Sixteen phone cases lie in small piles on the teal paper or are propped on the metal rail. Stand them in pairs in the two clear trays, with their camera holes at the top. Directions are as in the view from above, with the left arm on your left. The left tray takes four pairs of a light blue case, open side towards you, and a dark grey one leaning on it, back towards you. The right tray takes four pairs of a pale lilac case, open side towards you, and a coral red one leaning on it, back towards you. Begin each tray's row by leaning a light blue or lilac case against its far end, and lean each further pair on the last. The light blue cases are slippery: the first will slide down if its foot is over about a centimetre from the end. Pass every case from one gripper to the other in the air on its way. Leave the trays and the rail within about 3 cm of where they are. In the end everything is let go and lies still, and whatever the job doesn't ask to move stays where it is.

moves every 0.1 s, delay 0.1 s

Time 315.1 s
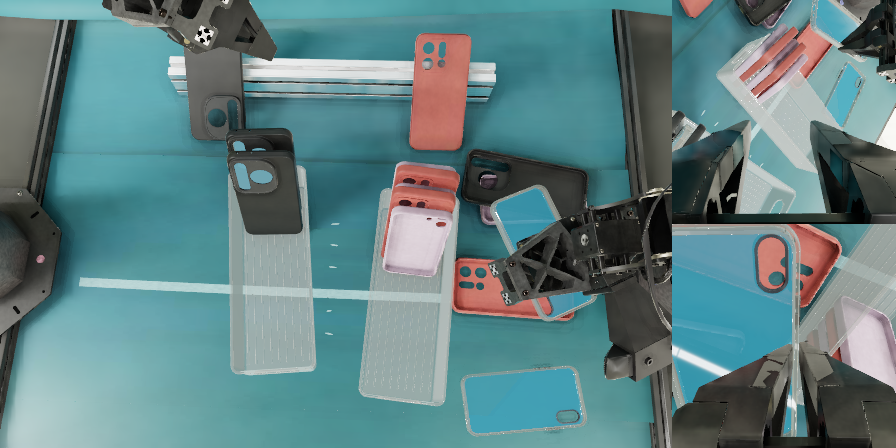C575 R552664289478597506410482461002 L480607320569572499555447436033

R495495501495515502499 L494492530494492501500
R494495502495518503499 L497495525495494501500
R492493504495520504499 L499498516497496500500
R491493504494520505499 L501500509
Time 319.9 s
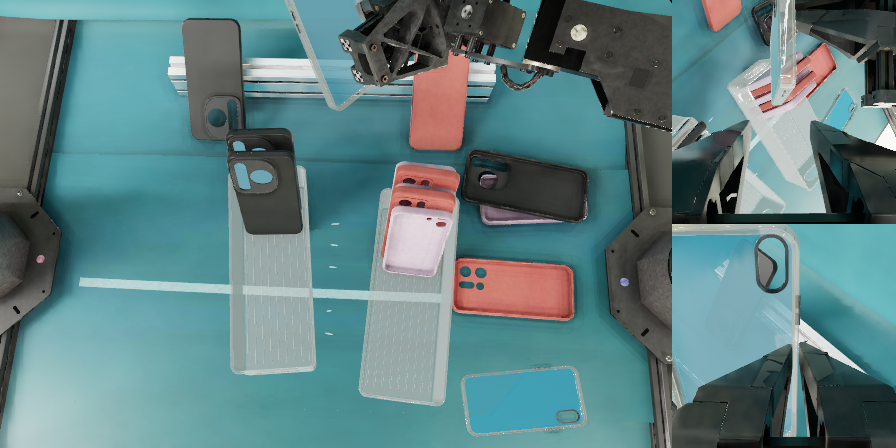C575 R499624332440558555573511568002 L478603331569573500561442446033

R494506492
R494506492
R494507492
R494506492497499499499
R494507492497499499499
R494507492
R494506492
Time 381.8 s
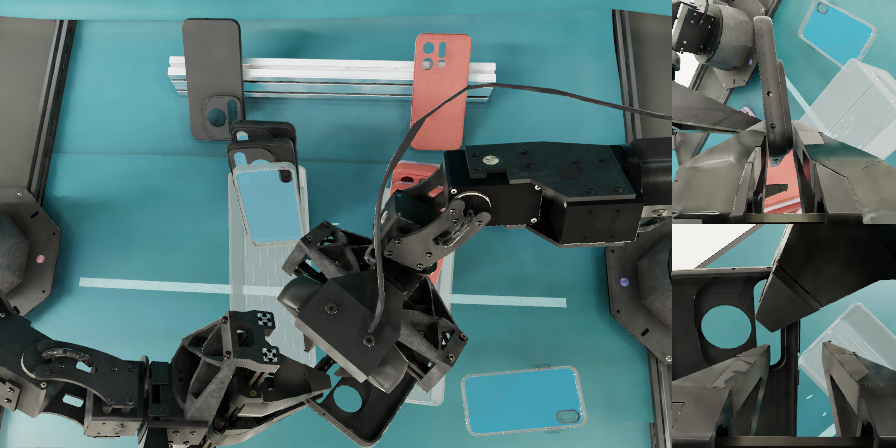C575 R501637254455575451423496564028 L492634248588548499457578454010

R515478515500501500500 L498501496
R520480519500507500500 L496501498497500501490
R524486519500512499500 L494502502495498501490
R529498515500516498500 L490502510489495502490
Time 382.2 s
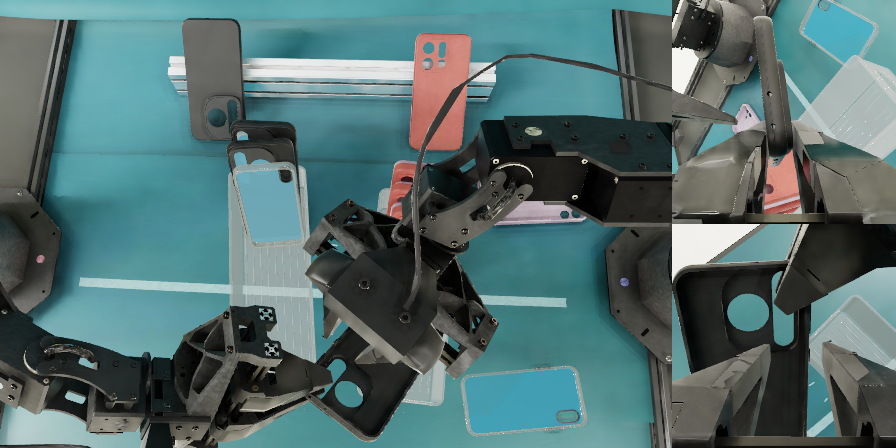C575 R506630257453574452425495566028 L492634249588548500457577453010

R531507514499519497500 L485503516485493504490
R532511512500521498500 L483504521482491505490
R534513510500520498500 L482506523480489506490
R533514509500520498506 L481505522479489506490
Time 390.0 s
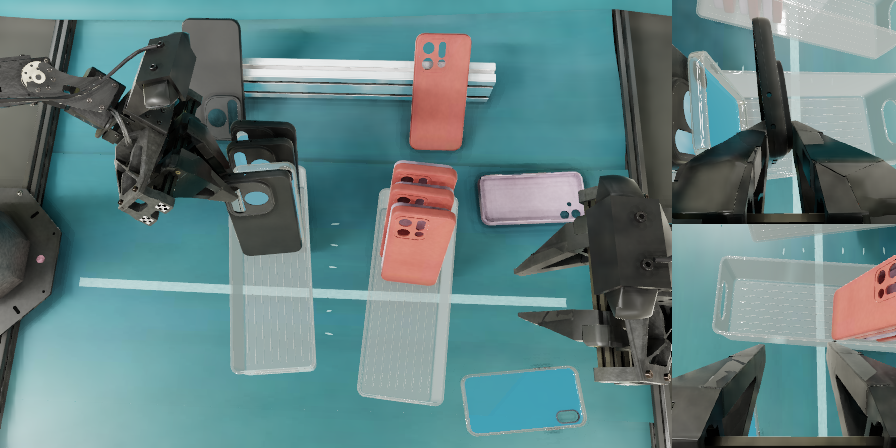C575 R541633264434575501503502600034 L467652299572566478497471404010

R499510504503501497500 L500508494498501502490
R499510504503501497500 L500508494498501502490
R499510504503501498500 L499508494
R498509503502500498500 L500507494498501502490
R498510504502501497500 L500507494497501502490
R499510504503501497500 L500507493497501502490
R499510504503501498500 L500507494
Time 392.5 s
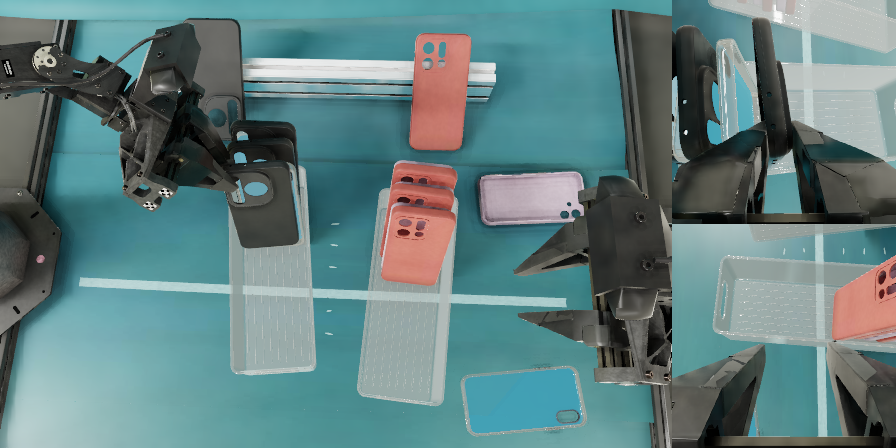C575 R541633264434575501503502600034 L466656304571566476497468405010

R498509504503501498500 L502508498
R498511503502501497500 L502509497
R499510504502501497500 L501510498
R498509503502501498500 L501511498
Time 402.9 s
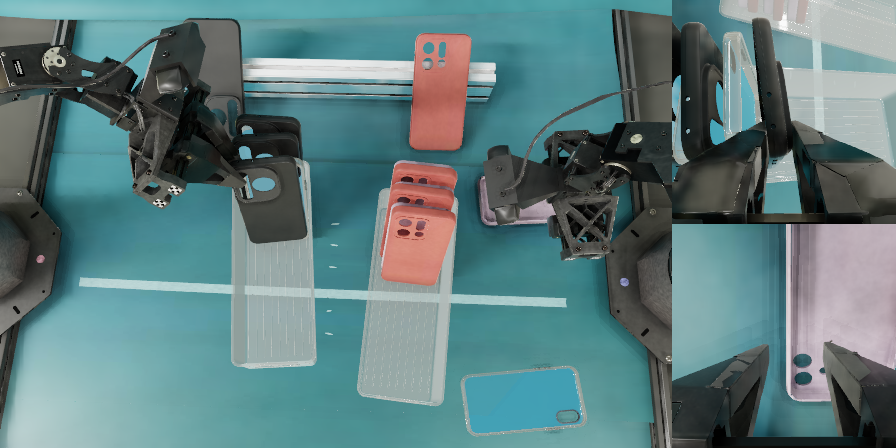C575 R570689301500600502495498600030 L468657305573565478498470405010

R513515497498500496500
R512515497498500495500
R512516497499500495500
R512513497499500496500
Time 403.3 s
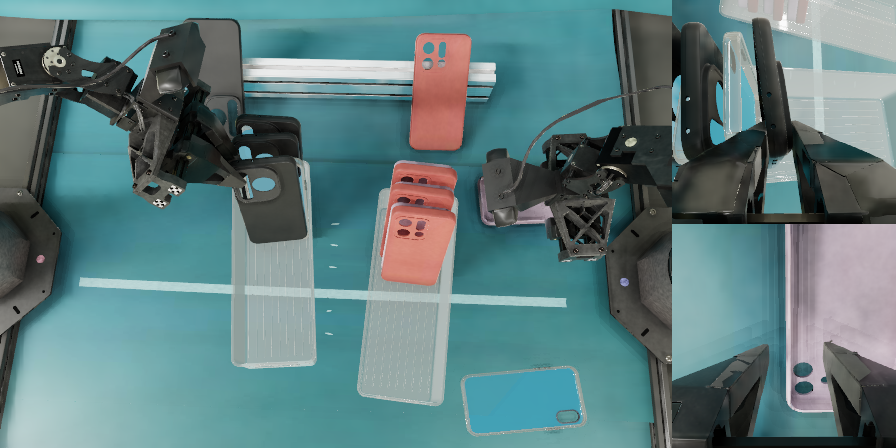C575 R571692301500600501495499600030 L468657305573565478498470405010

R512512497499500496500
R512512497499500495500
R513512497498500495500
R513512496498500495500
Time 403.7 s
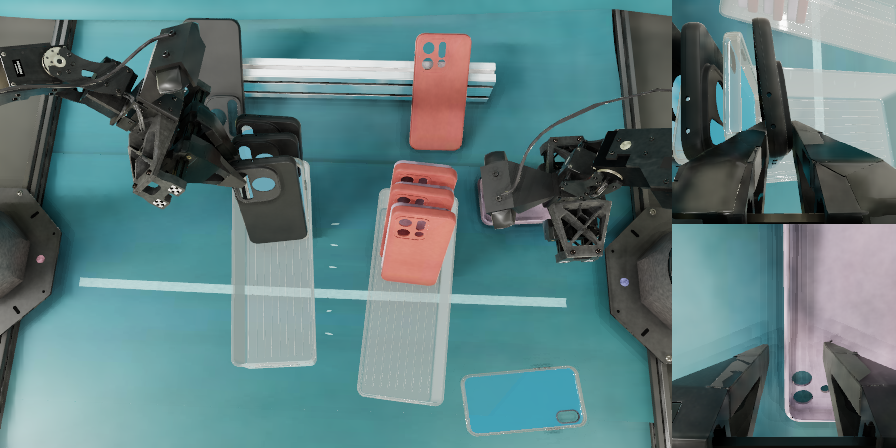C575 R571694301499600502495498600030 L468657305573565478498470405010

R512512496499501496500
R513512496499500495500
R513511496499500496500
R500500500500500500500
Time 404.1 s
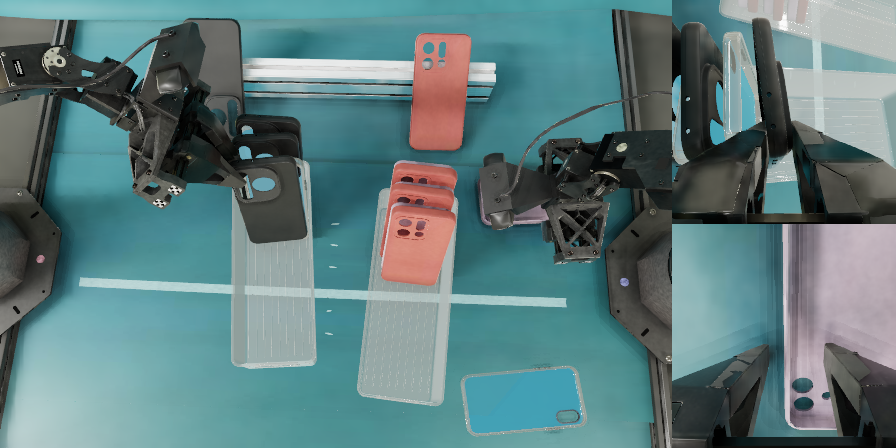C575 R570695301499600502495498600029 L468657305573565478498470405010

hold
R502502500
R504503499
R505503499
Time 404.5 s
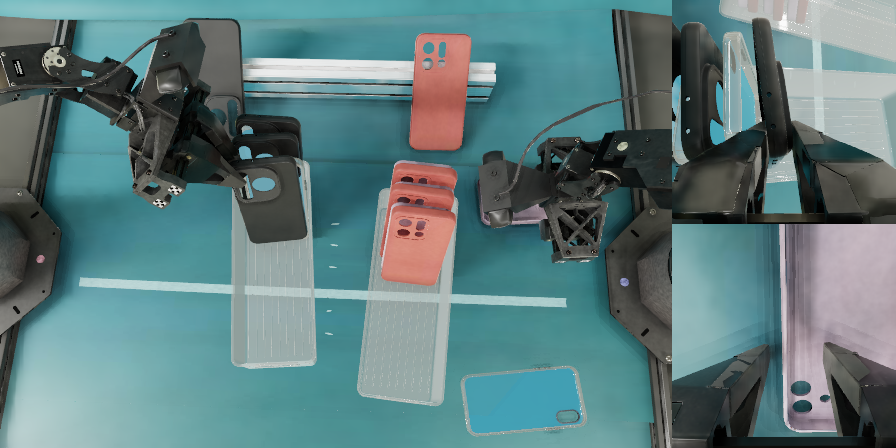C575 R569694301498600502496498600029 L468657305573565478498470405010

R506504499
R506503499500499498471 L500501500500500500514
R506503499500499498471 L500500499500500500506
R506503498499499497485
R506503499
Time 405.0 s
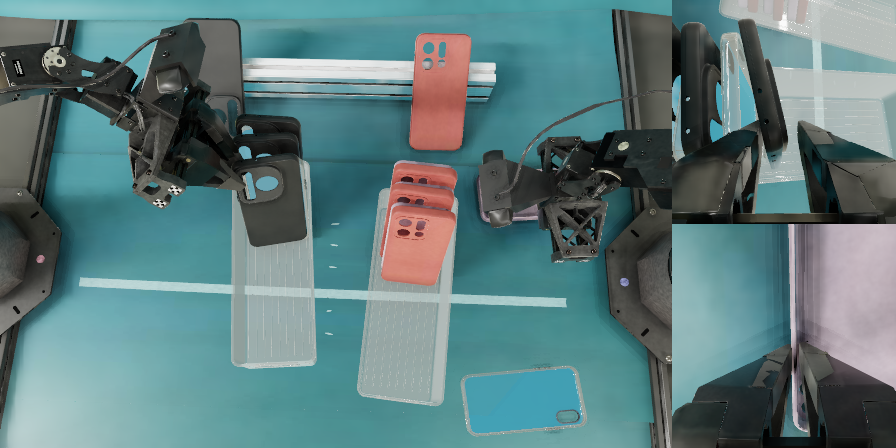C575 R569694301497600502496498600002 L468657305573565478498470405017

R506503499 L499499499
R507504499 L498498500
R506504499 L494495502
R507504499 L491492503
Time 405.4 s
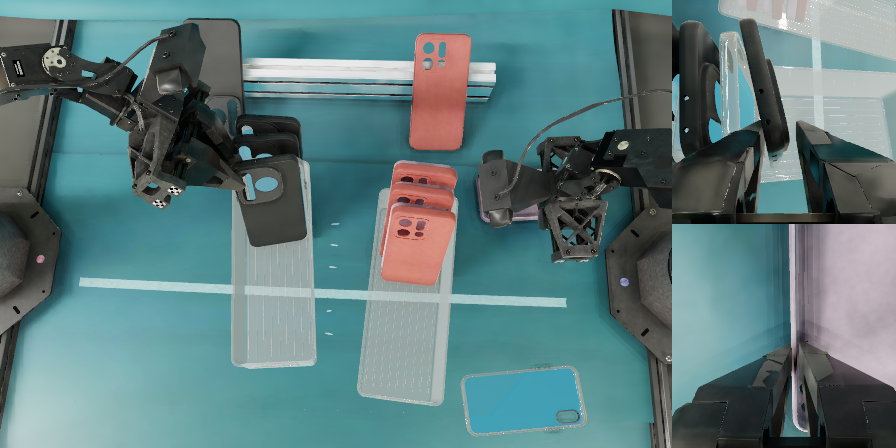C575 R569694301497600502495498600002 L468657305572565477497470405016

R506501499 L487489505
R506498499 L484487508
R507484499 L484482505499498501500
R508472498500499498498 L485478501497497503500
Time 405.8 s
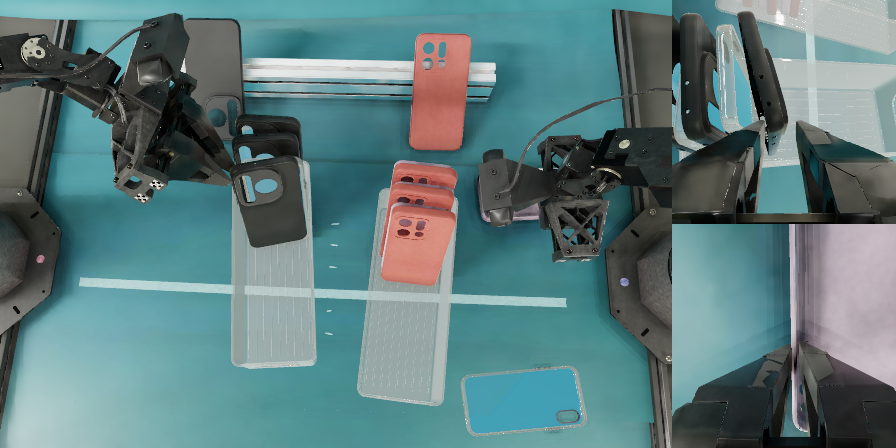C575 R569692301498600502495498600002 L464654306572565477497469405016

R509465495502496498498 L495477492494496505500
R509464492504493498498 L504476487493495505500
R510468490505492497498 L509479484494496505500
R509469486507490497498 L513478478493497506518
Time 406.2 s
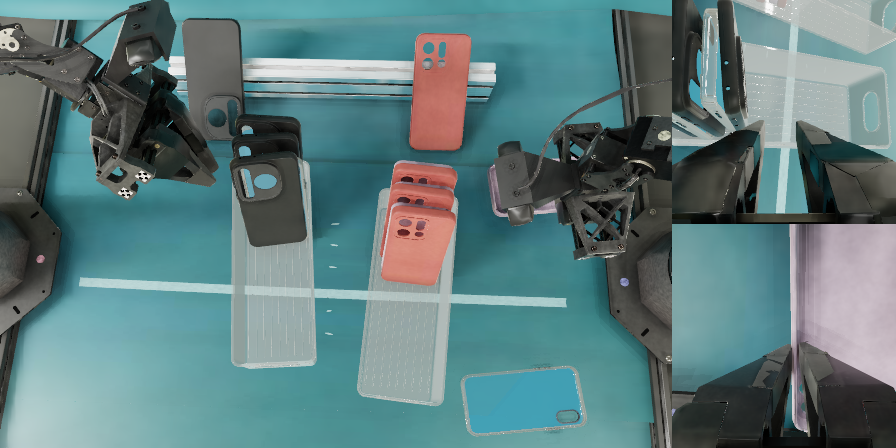C575 R571680299497600505490495599002 L462648302568568475507460409016

R508469484508487496498 L517478476491496507518
R506475486507488496498 L516481479492497506510
R504476485509487496498 L517482477492497507500
R500473484511486497499 L519481475490495508500
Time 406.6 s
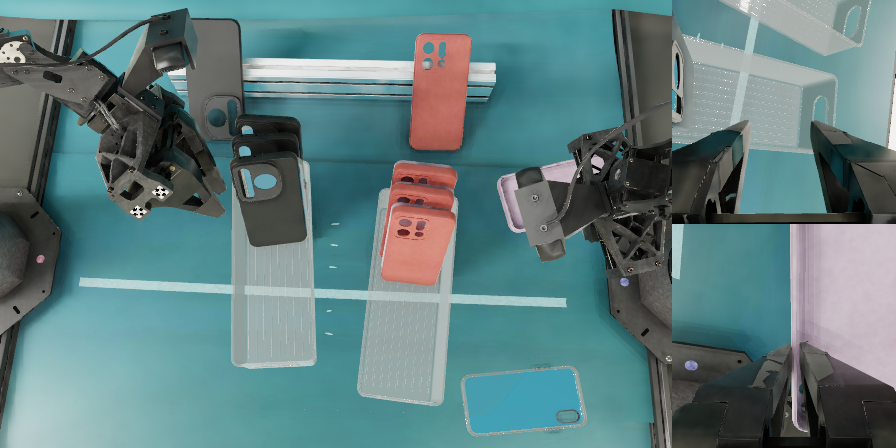C575 R573669294496599512476487596002 L467642294563572469516450415033

R499480487509488497498 L516484479492497506500
R496481487509488498498 L516484477492497507500
R494478487511487497498 L519481476490495508500
R494482488509489497498 L516483480493497506500
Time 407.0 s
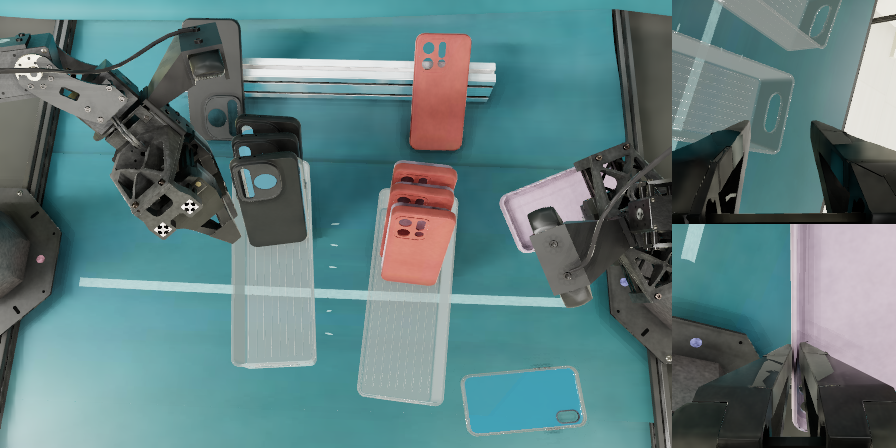C575 R572661289493597521461478589002 L472637285557574464528441424033

R491483488510488498498 L516482477492497506500
R487482487511487498498 L519481475490495508500
R489487488510489498499 L516483480492496506500
R484487487511488498499 L516483477492497506500
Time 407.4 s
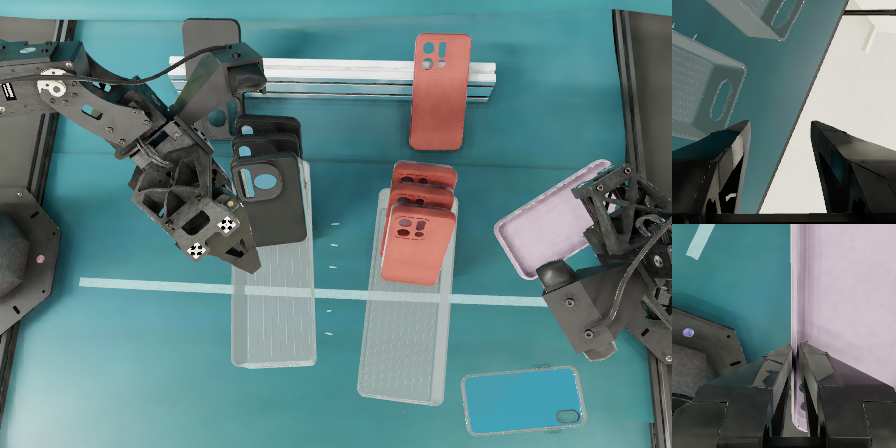C575 R569653284489595529446470579002 L477632277551575458539436433033

R479485485513486498499 L518480476490495507500
R484490489510490498499 L514483481493497504500
R480491488510489498499 L510487486496498502500
R474490487512487499499 L509489490496498502500
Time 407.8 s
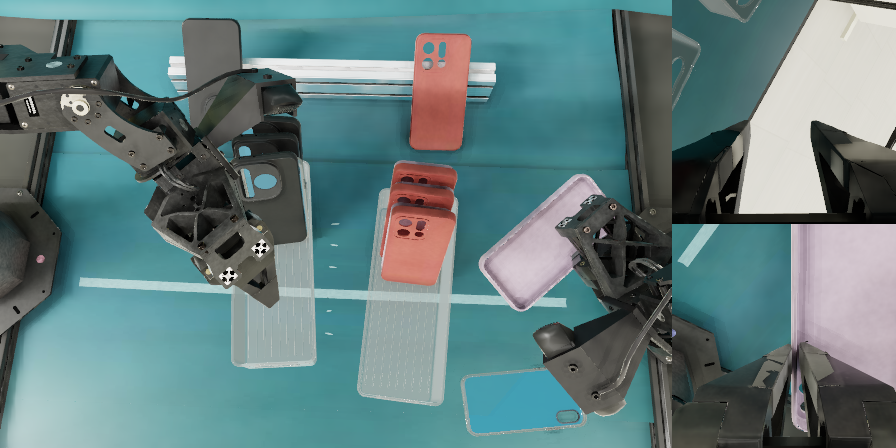C575 R564649279484592536435463566002 L482628269546575452548434442033

R479493489511489499499 L508490494497498501500
R476494488511489499499 L505492496
R470494487512487499499 L504494500
R473495489510489499499 L503494500
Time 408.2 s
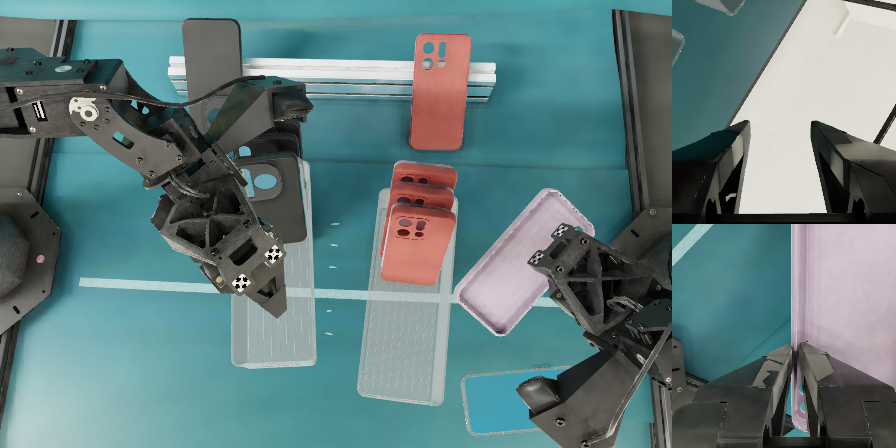C575 R556645275479588542426457552002 L484627267545574451551433446033

R471497488510489499499 L503494501
R466498487511487500499 L503493501
R467499487511488500499 L503494501
R466500487510488500499 L503494501
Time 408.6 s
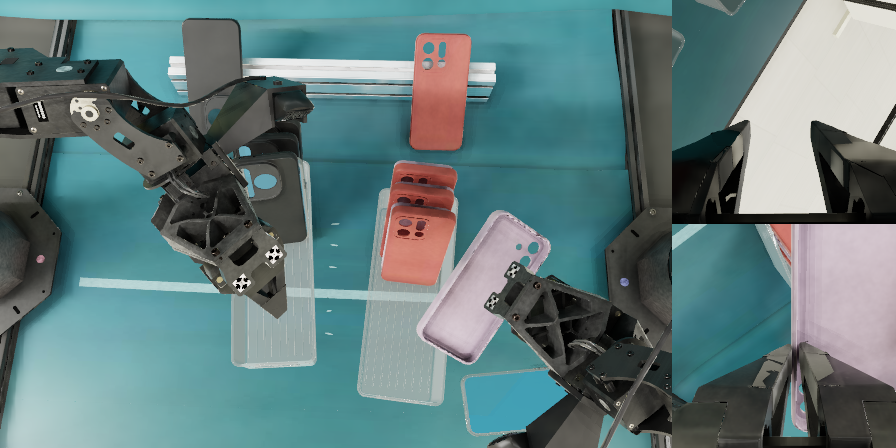C575 R546644271472584547419454535002 L484627267545574451551433446033

R463500487510488500498 L503494501
R461501487511488500498 L502495501
R461502487511488501498 L501497500
R460504487510488501498 L501497500
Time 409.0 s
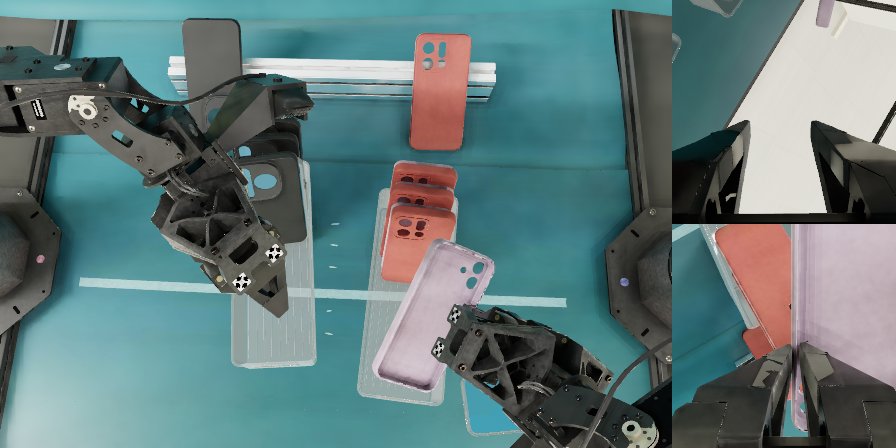C575 R533644267465579550415451518002 L484626267546574451550433446033

R459504487510488501498 L501497500
R472502493507492501498 L501498501
R475504496507494500498 L501498501
R474505497507495500498 L501497501
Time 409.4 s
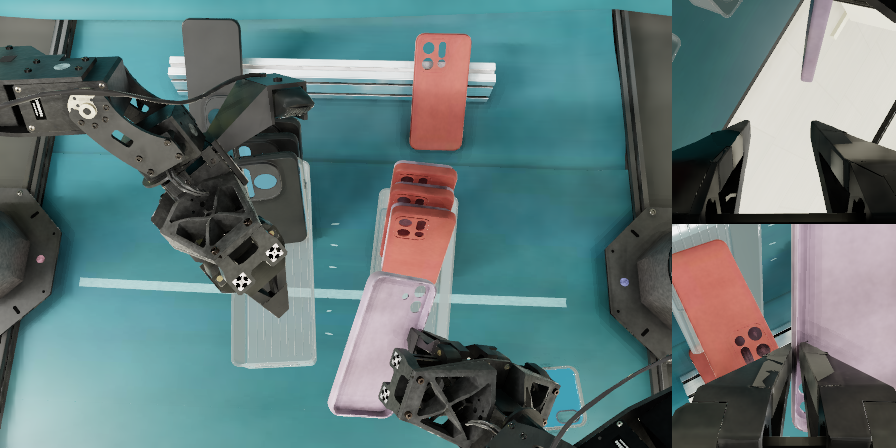C575 R521645263458576551413450503002 L484626267546574451550433446033

R474505498507495500498 L501498500
R477503500506496501498 L501498501
R481502501505497501498 L501498501
R486501502504498501498 L501498501
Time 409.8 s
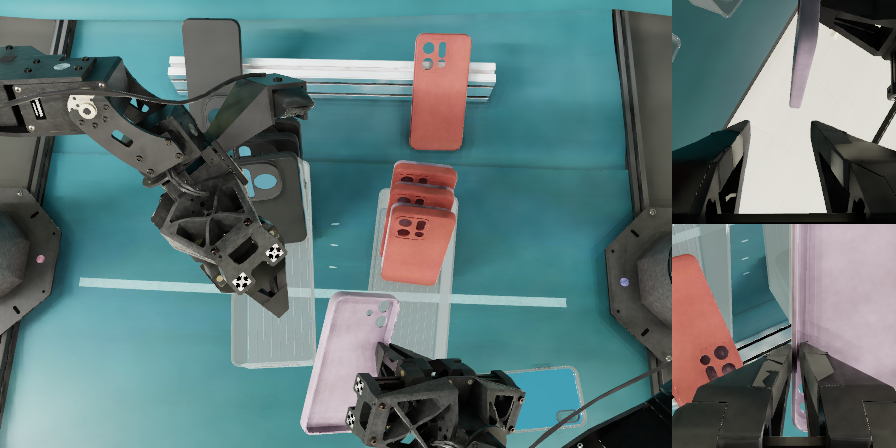C575 R514646260455573551413451494002 L484626267546574451550433446033

R488501503504498501498
R489502504504499501498
R489502504503499501498
R489501505504499500498
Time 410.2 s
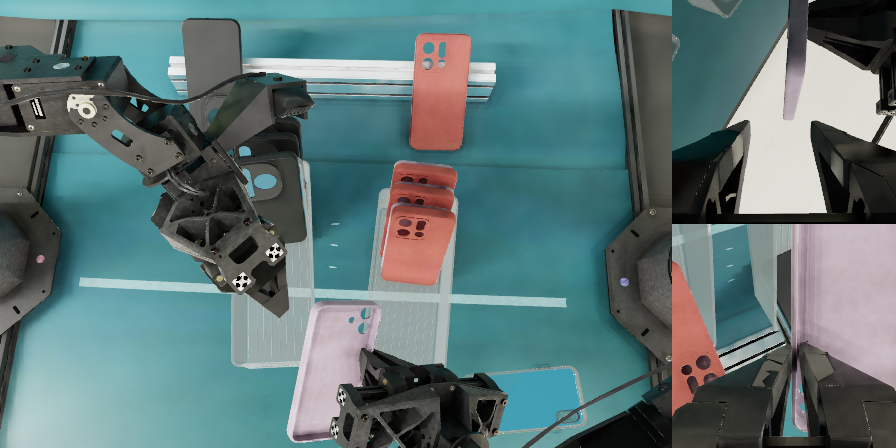C575 R510647259453572551414450490002 L484626267546574451550432446033

R489502505504499500498
R491501505504499501498
R495501506
R496500506
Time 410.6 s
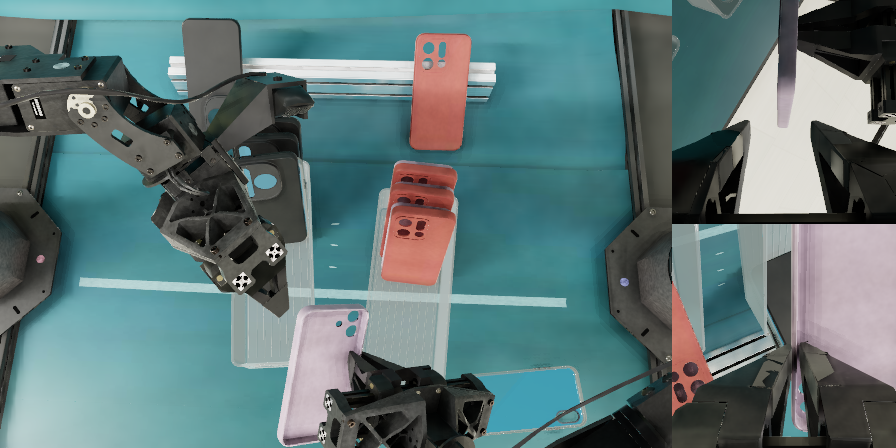C575 R507648259452572551414451488002 L484626267546574451550432446033

R497500506
R498500507
R498500506
R498499506
R498499507
R498499507
R498500506
R498500507
R498501506
R499500507
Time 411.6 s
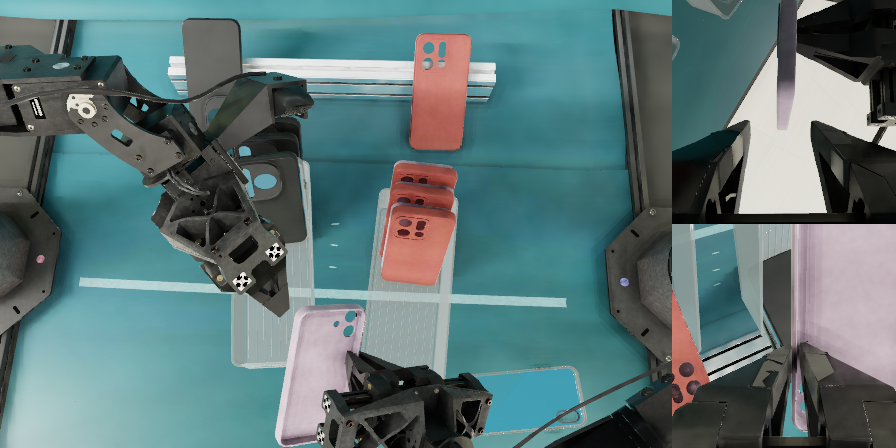C575 R507648259451571551414450487002 L484625267546574451550432446033

R499500506
R499500506
R499500506
R499500505
R500500504
R500501503
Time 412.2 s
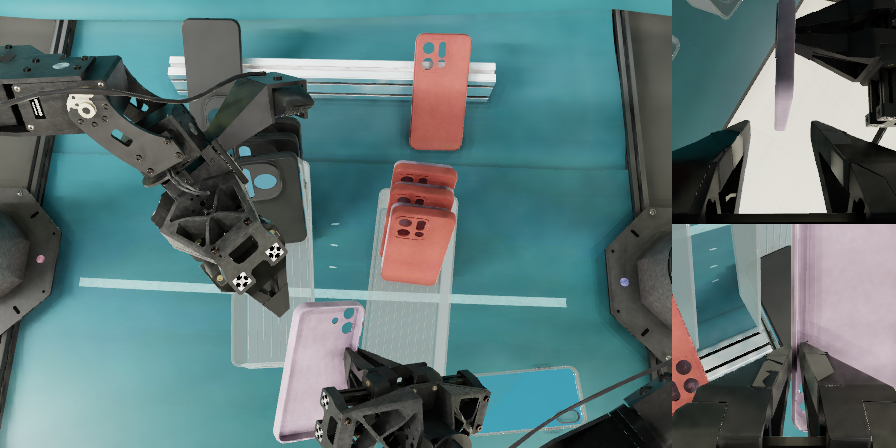C575 R506647259451570552414450487002 L484625267546574451550432446033

R501501502
hold
R500501502
hold
R501502502
R501501502
R500501502
R500501502 L503503498501501500500
R500501502 L506507495
L509511492503501500500
R500502502 L510515490503502500500
R500501502 L509515490503502501500
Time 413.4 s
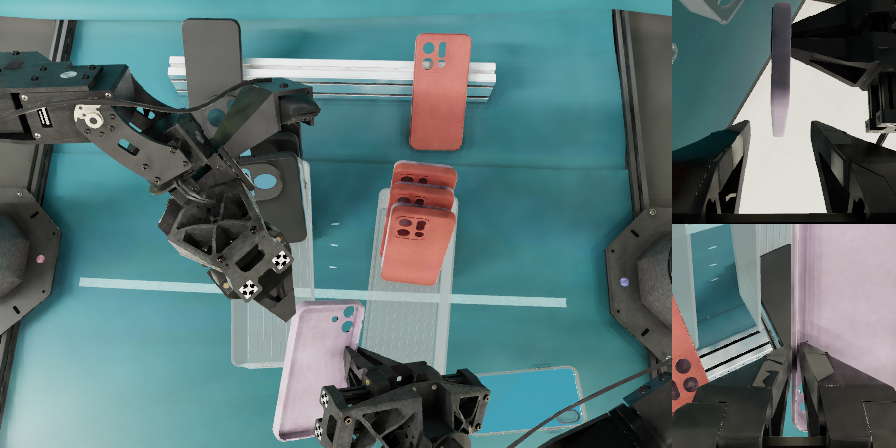C575 R506647260451570552414450487002 L486627266547574452549433444033

L508513493
L507512495
L506511495
L505511494
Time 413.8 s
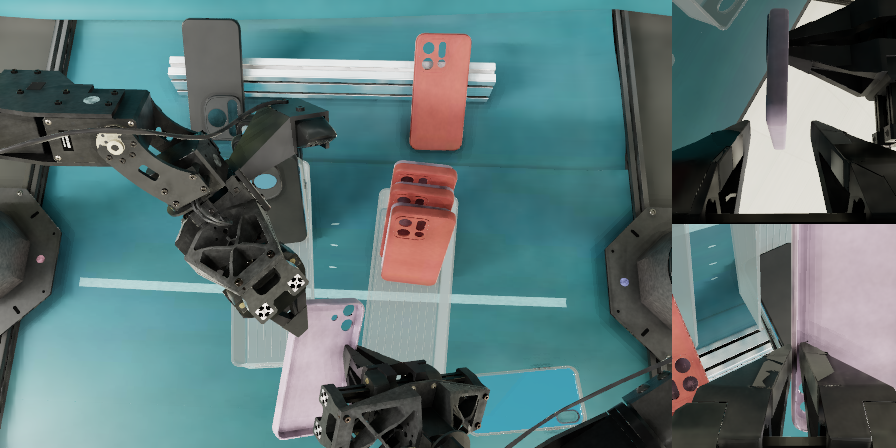C575 R506647260451570552414450487002 L488630264546575453548434442033

L504508496
L503509496
L504510496
L503508496
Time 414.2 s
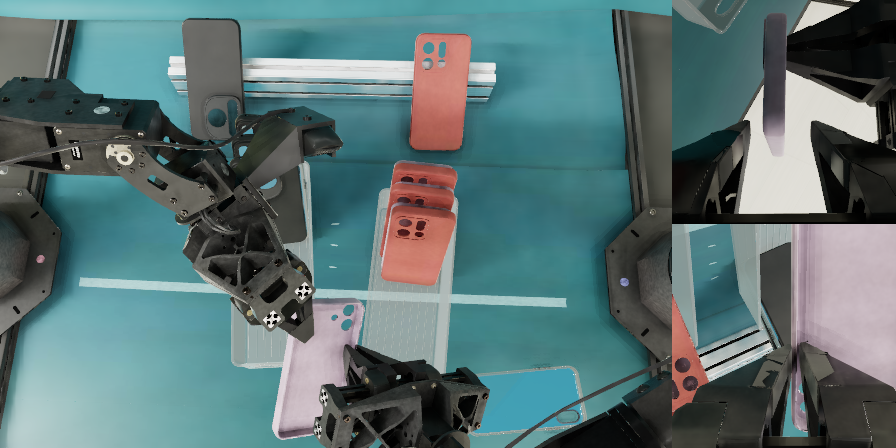C575 R506647260451570552414450487002 L489631263547575453548434442033

L501507497
L500506497
L500507499500500501467
L500507499500500501467
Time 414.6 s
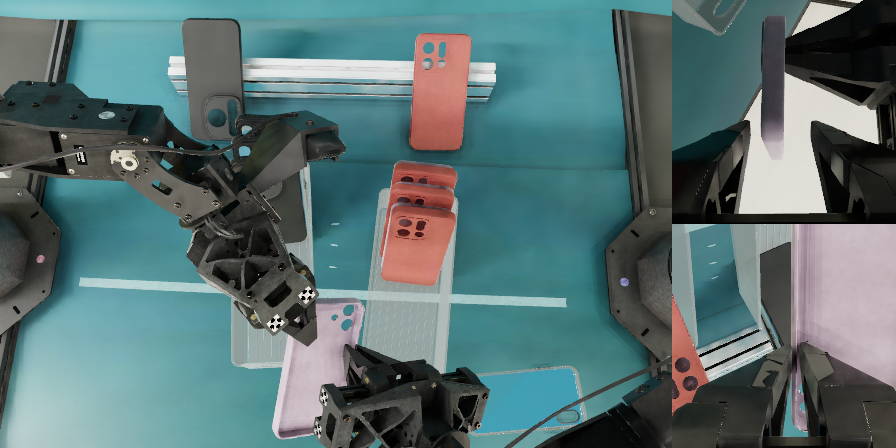C575 R506647260451570552414450487003 L490632262547575453548434442026

L500505498500500501481
L500505498500501501489
L500506499500501501489
L500506498500501501489
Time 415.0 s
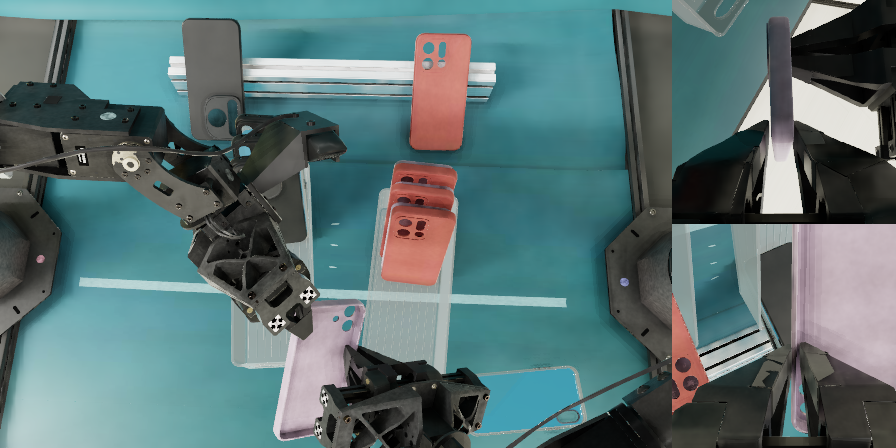C575 R506647260451570552414450487003 L490632262547575453548434442011

L499505498
L499504499
L499505499
L500504498
L500505499
L499505498
L499504499
L499504498
L499504498
L499504499
L499505498
L499504498
L500504499
L499504499
L500504498
L499504498
L500505499
L499504498
L499504498
L499504498
L500504498
L499504498
L500504499
L500504498
L499504499
R500500500499500500527 L499504499
R500499500500500500527 L500504498
R501500500500501500519 L499503499
R502500498 L500503500
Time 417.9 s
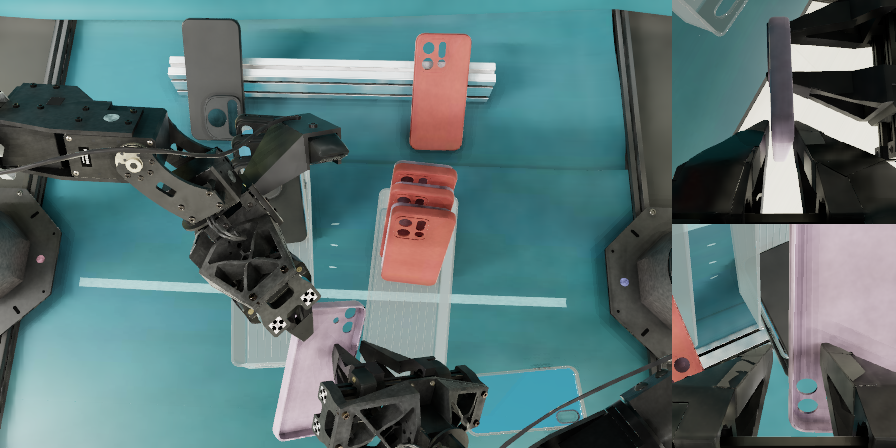C575 R506647261451570553414450487027 L490633262546575453547434442011

R502500497 L499503500
R502501497 L499502500
R502501497 L499503500
R502501497
R502501497 L499503499
R505497494 L499503500
R507493490 L500502500
R513485484498501499500
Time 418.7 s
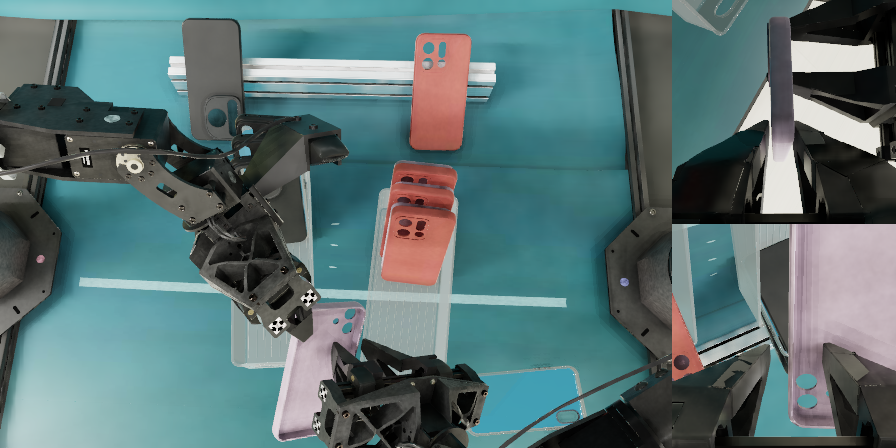C575 R506647261452569554414451487028 L490633262546575453547434442011

R518478478497501500500
R524481477494504501500 L502502502502501499490
R527487481491508501500 L504502504504502498490
R528496488488514501500 L509503507509505495490
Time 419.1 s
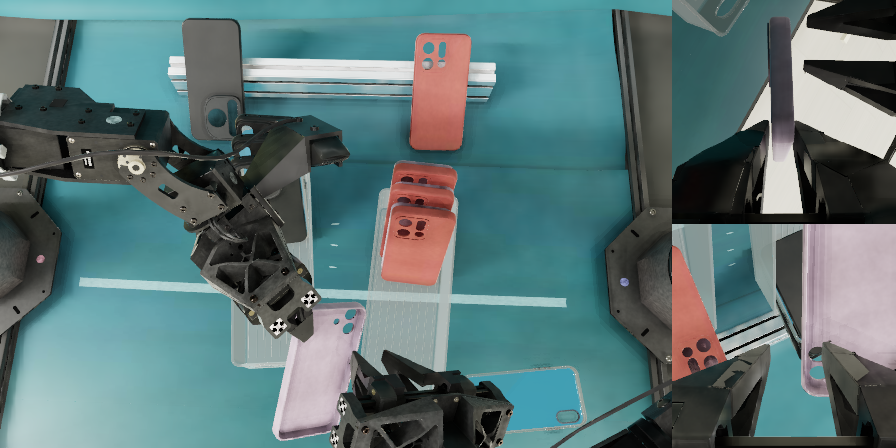C575 R512644257456571555413452493028 L490634262546575453547434441011

R527503492486517501500 L513503509513507492490
R528506493485518501500 L517501510516508490490
R529509494485518500500 L519500512517509488490
R530511496486518499506 L519499512518509488490
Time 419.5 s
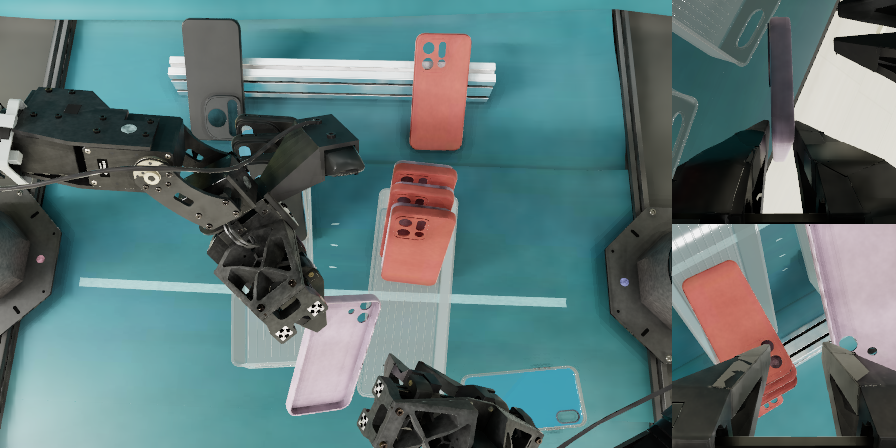C575 R521646255466578552415451519028 L494637264548578461535442427011

R530512496487519498506 L520499514518509488490
R530512497487519499500 L520499513518509488490
R530513498486519499500 L520499512518509488490
R530512498486519499500 L520499513518509488490
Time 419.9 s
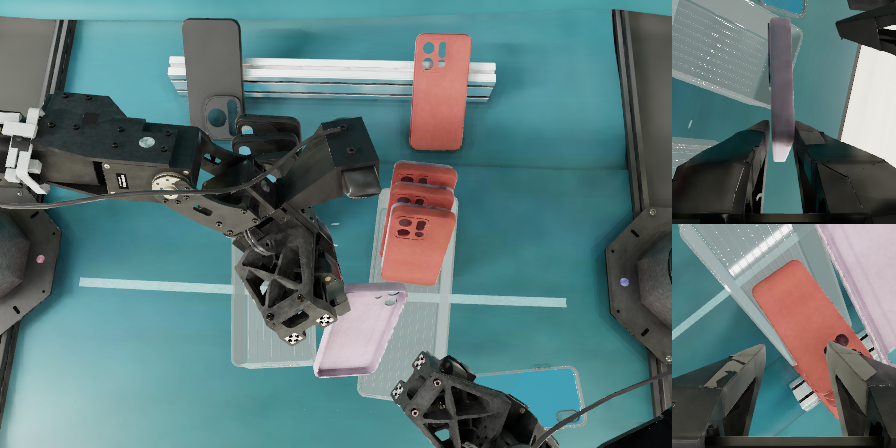C575 R530650253478586547423456546034 L499639268554579471518456412011

R529512498486519499500 L520498512517509488490
R529513497486519498500 L520497513517509488490
R529513497486519498500 L520497513518509488490
R529513497486519499500 L519499512517509488490
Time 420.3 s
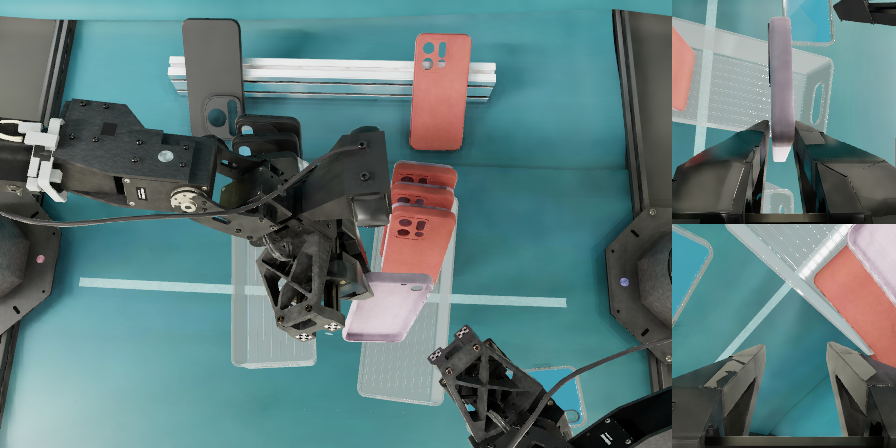C575 R538655252489592537437465569034 L504641272561577481502474403011

R529513497486519499500 L518500512515508489490
R528513496486519499500 L513508512511505492490
R528513496486519499500 L509517512507502495490
R528513497486519499500 L505523512503500497490
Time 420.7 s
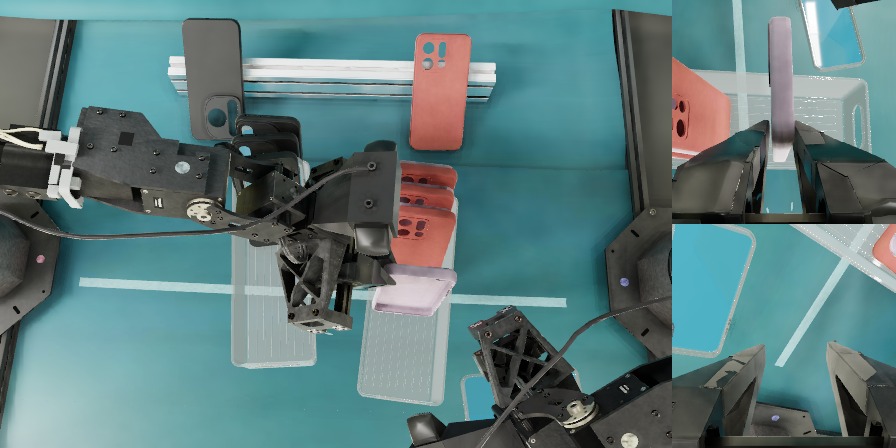C575 R546659251496597524457477587034 L509644274568572486490491401011

R526512497487517498500 L502525512
R520509496491512498500 L501518512
R517509496492509498500 L501516512
R515508495493508499500 L501514512
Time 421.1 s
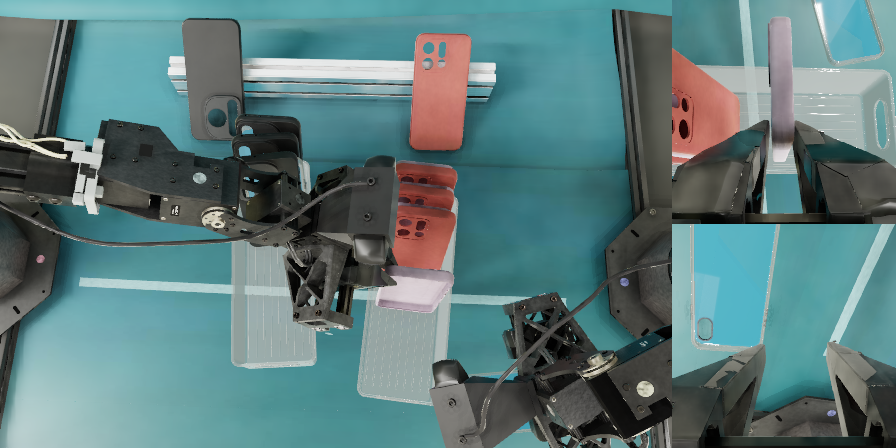C575 R552661250500599512474488596034 L510652276569571487488493401011

R514506495493508499500 L501514511
R512505496495507499500 L501511511
R511505495496505498500 L501508510
R509504495496503498500 L500505509
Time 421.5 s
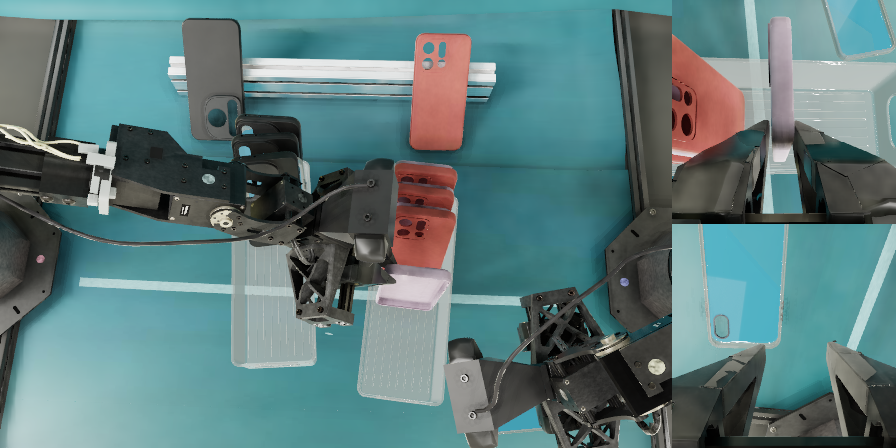C575 R555663250500600507483494598034 L510657277569571487488493401011

R509504496496503498500 L501505510
R508503496496504499500 L500506510
R509504495496505499500 L500507510
R508504495497503498500 L500505509
